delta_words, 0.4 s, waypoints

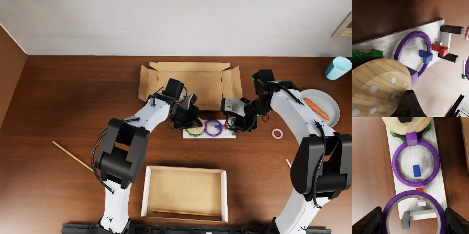R 201 775 339, -44 90 2, 16 6 99, 59. L 83 810 345, 72 69 -6, 69 -72 -3, 0. Camera 868, -1 91 42, 100 1 0

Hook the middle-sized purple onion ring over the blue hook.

R left 27 down 6 away 9 tipaway 3 ccw 10 tipright 3 close 7 L left 10 down 11 away 3 ccw 1 tipleft 3
